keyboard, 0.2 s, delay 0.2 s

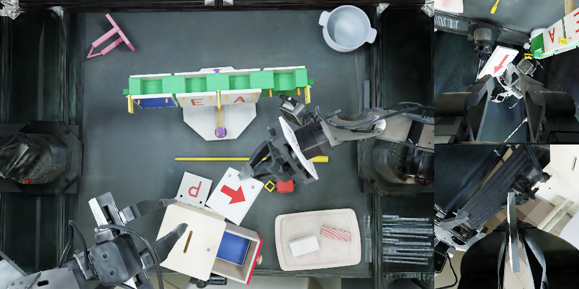R 42 545 -34, -85 37 -38, 52 71 -48, 7. L -74 496 -92, 78 51 36, -42 1 91, 32. Camera 862, -1 100 4, 100 1 0

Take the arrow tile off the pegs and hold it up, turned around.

R> a6 f2 s3 k12 e3 l4 x7 L> w1 x1
